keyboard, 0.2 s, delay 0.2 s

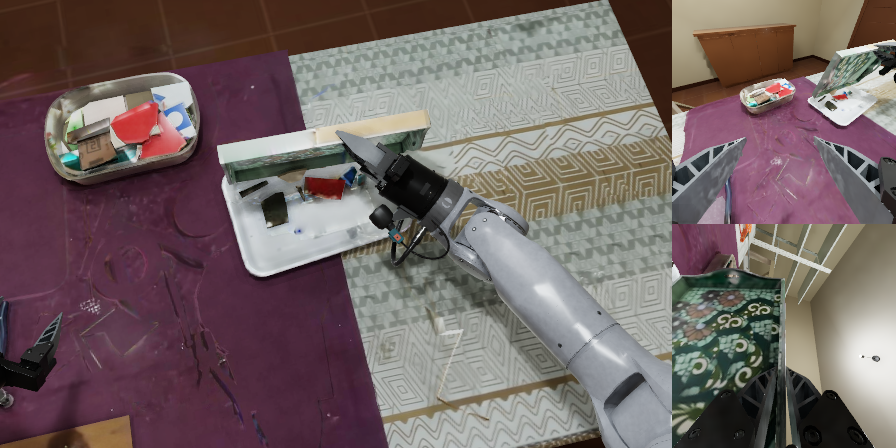R 9 779 419, -81 -23 54, 7 -95 -30, 8. L -385 789 174, 19 55 81, 97 3 -25, 78. Camera 1005, 0 94 35, 100 0 0

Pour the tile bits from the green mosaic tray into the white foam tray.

R> d3 f6 s15 i5 j1 x8
